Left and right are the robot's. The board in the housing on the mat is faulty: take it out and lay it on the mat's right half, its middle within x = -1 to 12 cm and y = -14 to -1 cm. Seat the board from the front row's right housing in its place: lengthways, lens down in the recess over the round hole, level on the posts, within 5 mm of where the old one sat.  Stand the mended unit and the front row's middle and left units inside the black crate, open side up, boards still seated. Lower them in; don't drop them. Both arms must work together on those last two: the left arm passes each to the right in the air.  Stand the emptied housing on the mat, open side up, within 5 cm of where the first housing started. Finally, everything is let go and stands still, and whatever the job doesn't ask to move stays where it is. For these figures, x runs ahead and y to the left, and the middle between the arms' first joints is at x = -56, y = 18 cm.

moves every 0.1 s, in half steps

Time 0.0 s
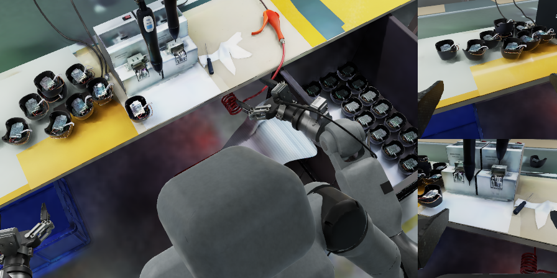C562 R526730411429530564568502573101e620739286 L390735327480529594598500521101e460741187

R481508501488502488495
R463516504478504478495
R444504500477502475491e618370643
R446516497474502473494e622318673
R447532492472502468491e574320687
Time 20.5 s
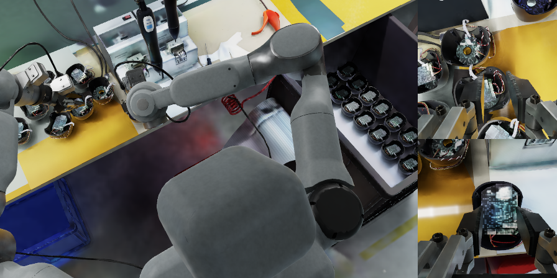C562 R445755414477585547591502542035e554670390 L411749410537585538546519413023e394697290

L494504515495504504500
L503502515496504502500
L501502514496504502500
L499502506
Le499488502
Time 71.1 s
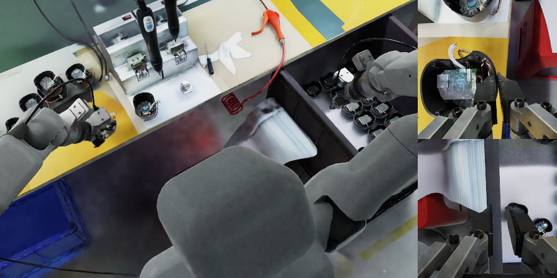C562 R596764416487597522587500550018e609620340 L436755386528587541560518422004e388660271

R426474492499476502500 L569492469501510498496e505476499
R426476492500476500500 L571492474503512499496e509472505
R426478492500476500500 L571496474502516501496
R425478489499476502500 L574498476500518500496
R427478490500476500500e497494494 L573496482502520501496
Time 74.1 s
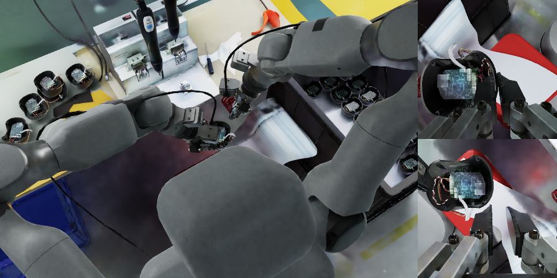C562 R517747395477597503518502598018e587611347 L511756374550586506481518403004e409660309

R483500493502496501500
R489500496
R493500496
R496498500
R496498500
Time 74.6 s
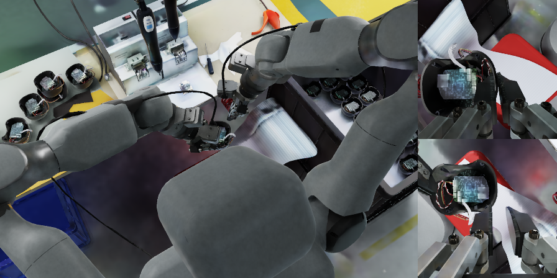C562 R516747394477597503517501598018e587611347 L511756374550586506481518403004e409661309

R496498500
R496498500
hold
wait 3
R486510501500498500500
R474518501
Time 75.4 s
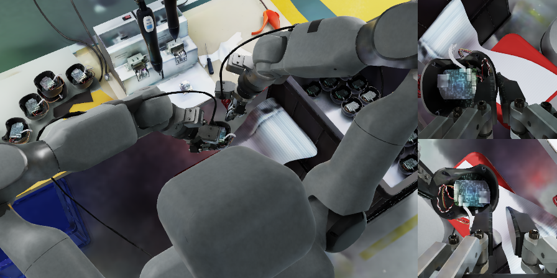C562 R513748394476597503516501599018e586611349 L511756374550586506481518403004e409661309

R475520504498496499500
R484518504
R491516504
R494516503
R494514503
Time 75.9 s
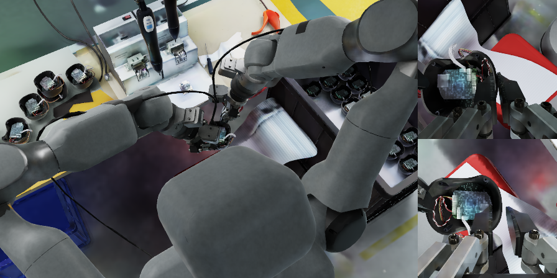C562 R510752394477597502514502599018e582613354 L511756374550586506481518403004e409661309

R495512504
R498512503
R498514503
R498508503500500500483
R499502502500500500483
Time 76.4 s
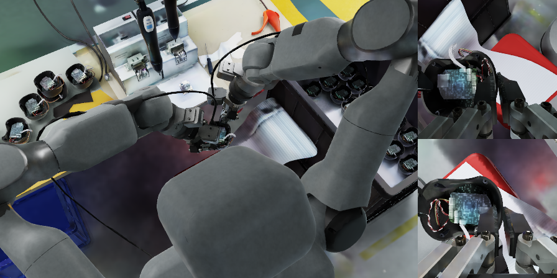C562 R509755394477597502514502599007e581614356 L511756373550586506481518403004e409661309

R498498503502502501491
R499500502
hold
hold
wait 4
L500498500500500500518
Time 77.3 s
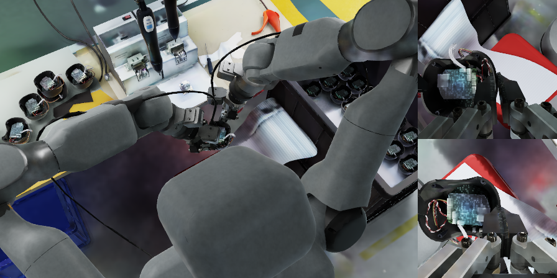C562 R509755394477597503515501599003e581614356 L511756374550586506481518403005e409661309

L500498500500500500518
L489472491500498500515
L477446484500498500505
L471434483e469486459
R527500513 L460454477498492499500e459502451
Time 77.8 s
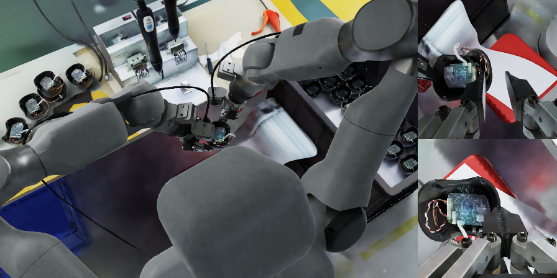C562 R510755395477597502515501599004e582614355 L506747371550586507484518403021e404658303

R552500530 L453472470496484495500
R564500542 L448484465494482494500
R565500540500510500498 L446488466496482495500
R568500535500516500498e551514488 L442492464495480497500
R567500532500516500498e552514486 L442496464493480496500
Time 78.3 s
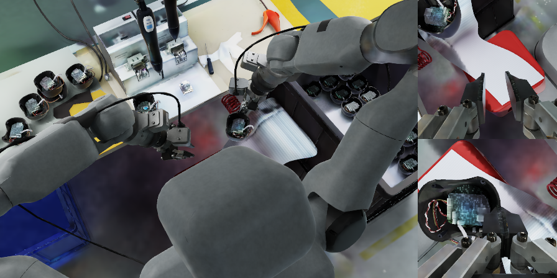C562 R525755403477597504521501598004e591616353 L493743363553584512501513401021e393659286

R566500529500522500498 L442494464493480496500
R569500529500526500498 L440494465493478496500
R567500525500526500498 L444494465496480495500
R568500526500528500498 L444496465496480495500
R573500526501528498498 L441496463493478496500
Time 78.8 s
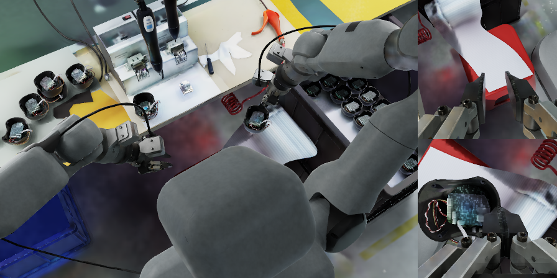C562 R541756409478597508542502591004e599617349 L478741356554582518521508403021e386661267

R571502525501526498498 L444494465493480496500
R568502526500528500498e524504482 L444494465494480494500
R573502526500530500498 L442494464494478494500
R569500524501526498498 L444494465493480496500e498496425
R569500524501526498498 L446494466493480496500e503496428
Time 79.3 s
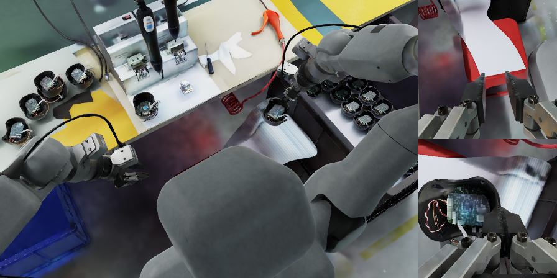C562 R558756415481597513563502578004e604618344 L463739348553581524539502408021e384663248

R570502527500528500498 L441494466493480496500
R571502525500528500498 L444494465494480494500
R573500526501526498498 L468496479497488498500
R573500526501528498498 L491500492
R571502525501528498498e495496501
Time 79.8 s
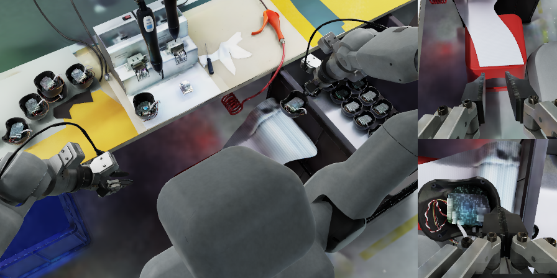C562 R575757422484597518580502560004e606619342 L455738343552581528549498413021e385665236

R571502525500526500498e493496505 Le503478502
R577500526501526498498 Le505474503
R574500524501526498498
R572502523501528498498
R573500526501528498498
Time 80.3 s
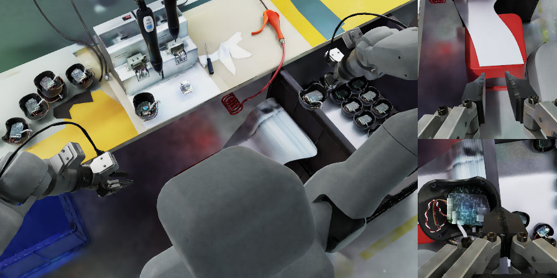C562 R592757428489597521592502539004e607619343 L455738343552581527549498413021e385662236

R572500523500526500498e490502513
R571500525500526500498e487502518 Le506472501
R576502524499528497498 Le508470502
R574502524499526497498
R573508522499526497498
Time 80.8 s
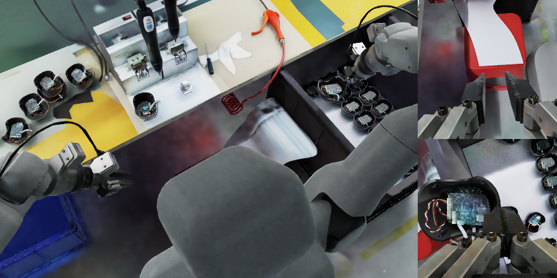C562 R609758434494597522599502516004e606622347 L455738343552581527549498413021e386659237

R574512524501528498498e494514526
R569514521501526498498e490514529
R568528519499524497498 Le508474502
R564540517499524497498 Le507470504
R558542515499524497498
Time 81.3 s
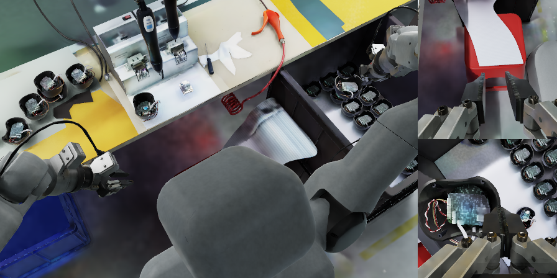C562 R626765439500597523600502492004e608628353 L455738343552581527549498413021e387656237

R544546516500520500498
R535556516500518500498e516544528
R532562509501516498498e518548524
R521564508501512498498 Le507476504
R513568505500510500498 Le507474504
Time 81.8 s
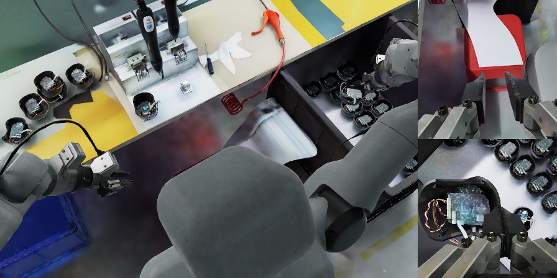C562 R634781441504597523597501478004e614640358 L455738343552581527549498413021e387654238

R510566503500510500498
R509566505502508501498
R507568504502508501498e541568496
R510568503500508500498e544572491
R503566506502508501498 Le507478504
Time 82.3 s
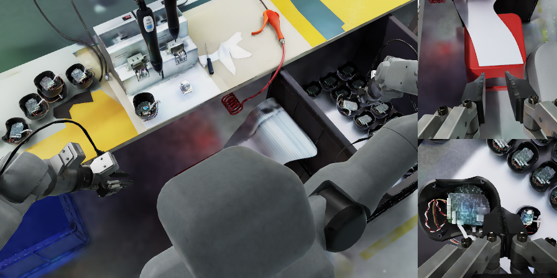C562 R636799440506597522595501470004e623657358 L455738343552581527549498413021e388652238

R506564510503508499498 Le507478504
R507568504500508500498
R507566504502508501498
R507566508502508501498
R506566506502508501498
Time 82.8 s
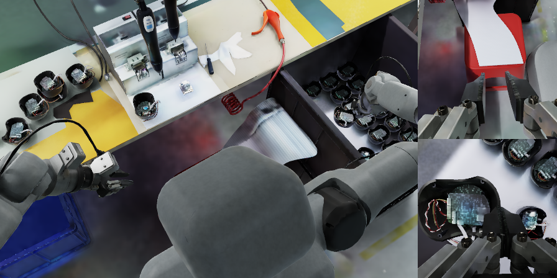C562 R639818438509598520594498466004e633684349 L455738343552581527549498413021e388650238

R497560517506512506498e515640442 Le507482504
R492556525505506503498 Le507480504
R499560513
R503568502
R502570504
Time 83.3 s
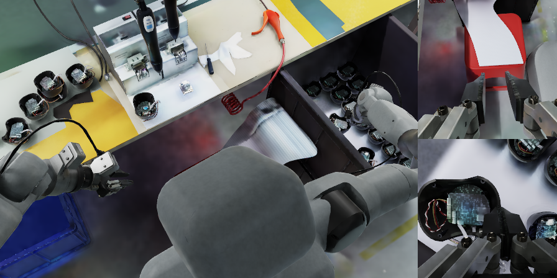C562 R638835441508597522593501463004e632710342 L455738343552581527549498413021e389648239

R501568503
R504564500e471540518
R506556501e472530521
R509546501 Le505484503
R507538500 Le507484504
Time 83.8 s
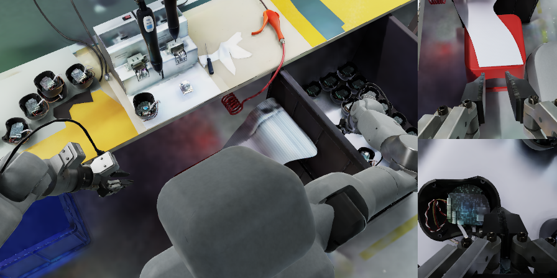C562 R637850441508597522593501462004e624721345 L455738343552581527549498413021e389647239

R506528501
R508516502
R504512500
R504514500e493498512
R504516498e492498514
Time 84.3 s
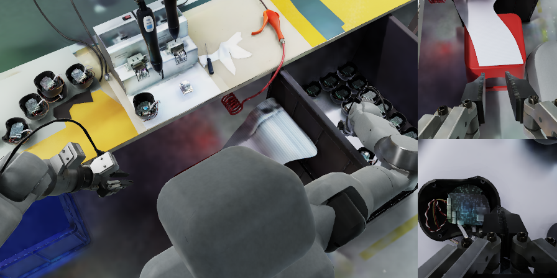C562 R637854441508597522592501462004e621725347 L455738343552581527549498413021e390646239

R508514498
R509512501
R504516500
R504510500
R504506498 Le505488503
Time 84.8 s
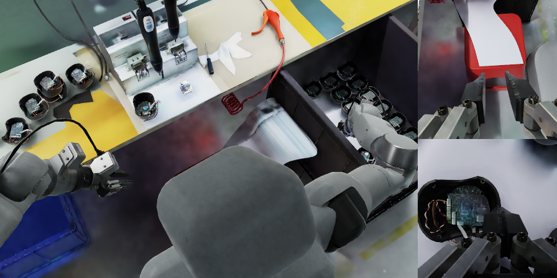C562 R638857442508597522592501462004e619726349 L455738343552581527549498413021e390646239

R501506494 Le505490503
R501506494
R501506494
R501506494
R501504494
R501504494
R501504494
R501504494
R501504494
R501504494500500500514
R504504493500500500511
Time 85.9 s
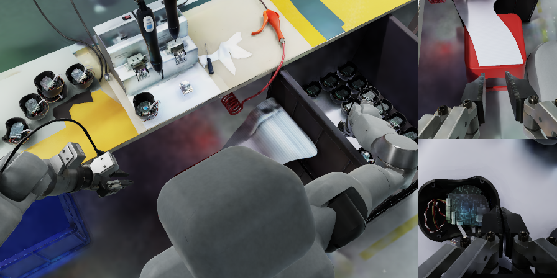C562 R638857441508597522592501462009e619725348 L455738343552581527549498413021e390645239

R504500493499500502508
R504494498
R506448501
R500402504
R494378510503494499506e565384492
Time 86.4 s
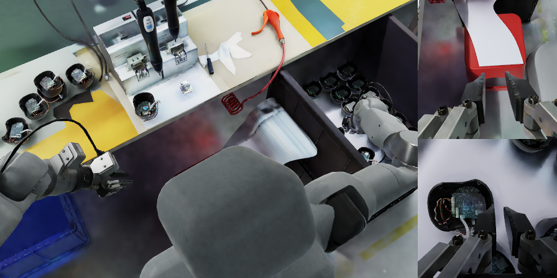C562 R640844441507597522592502460014e626715347 L455738343552581527549498413021e390645239

R484384504503490499506e551376500
R488390493500486496514
R485392494501484498511
R486388496503484499518
R489390496501484498512
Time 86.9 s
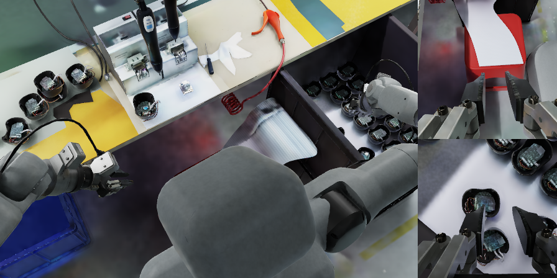C562 R636814443505596526595503470035e632680350 L455738343552581527549498413021e390645239

R493394489500484496518
R493394489502486497512
R495392488499486497518
R495390493501486498512
R493388496504486498518e452396491
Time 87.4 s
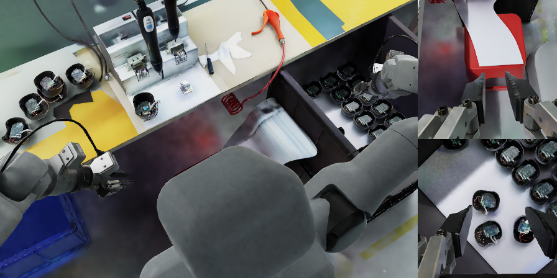C562 R634786442503596529598502483060e622648354 L455738343552581527549498413021e390645239

R493390496504488498512e453404484
R496436495501492498508
R499480497
R498504492
hold
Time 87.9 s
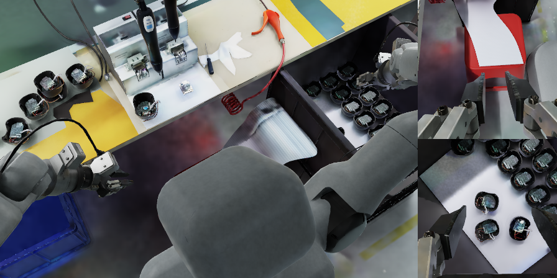C562 R634775441503595530599501487070e617637352 L455738343552581527549498413021e390645239

hold
hold
hold
hold
hold
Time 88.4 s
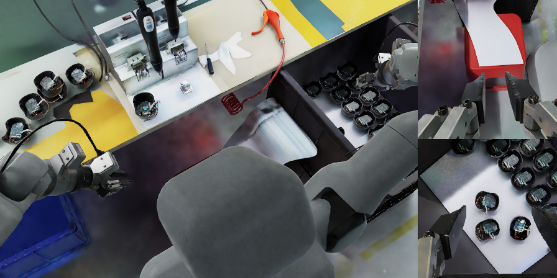C562 R633775441503595530599501487070e617637352 L455738343552581527549498413021e390645239

hold
hold
hold
hold
hold
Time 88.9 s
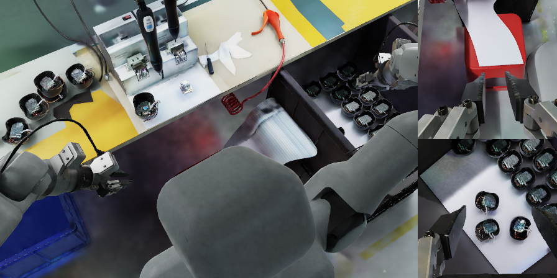C562 R633775441503595530599501487070e617637352 L455738343552581527549498413021e390645239

hold
hold
hold
hold
hold
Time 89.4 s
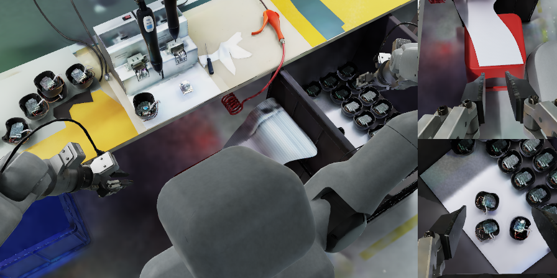C562 R633774441503595530599501487070e617637352 L455738343552581527549498413021e390645239

done
